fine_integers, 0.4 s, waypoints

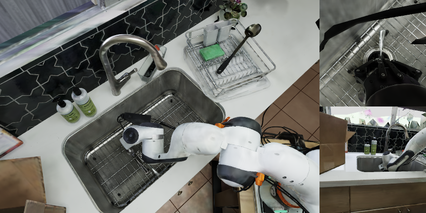R 676 -281 22, -3 -39 -92, -100 6 0, 5. Camera 549 121 1151, 3 -46 -89, -100 -8 1
67570,-28128,2222,19347,-20477,3954,503

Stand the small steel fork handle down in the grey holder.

67050,-31205,5491,18988,-20037,4513,0
